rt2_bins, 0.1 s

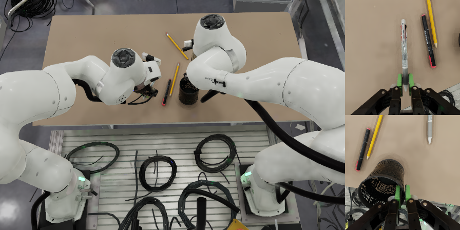R 329 -142 121, 0 0 -100, 26 -96 0, 6. L 320 74 61, 18 -11 -98, -45 -89 2, 10. Camera -227 -4 1049, 41 -3 -91, -3 -100 1

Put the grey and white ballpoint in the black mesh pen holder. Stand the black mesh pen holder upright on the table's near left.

0 129 135 130 128 128 128 254 128 132 138 129 134 131 255
